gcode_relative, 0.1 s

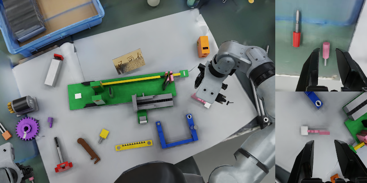R 232 -222 84, -25 23 -94, 72 70 -1, 32. L 154 356 31, 0 -1 -100, 11 -99 1, 25. Camera 155 4 824, 17 -5 -98, -30 -95 0

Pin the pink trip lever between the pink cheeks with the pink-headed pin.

T1 G91 G1 X0.0 Y0.0 Z0.0 A0.0 B0.0 C0.0 S32.2
T2 G91 G1 X0.1 Y0.1 Z-1.6 A0.0 B0.0 C0.0 S26.1
